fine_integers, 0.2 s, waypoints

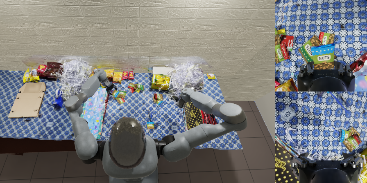R 420 -404 159, 21 6 -98, 70 69 19, 102. L 598 168 78, -6 -30 -95, -69 70 -18, 62. Camera -90 -27 1339, 48 -3 -88, -4 -100 1
42021,-40425,15918,11636,27300,2085,10154,59825,16801,7771,10873,-27364,3861,6198

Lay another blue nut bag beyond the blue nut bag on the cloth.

42035,-40414,15935,11656,27299,2092,10180,58364,14575,8106,12302,-26017,4872,6004
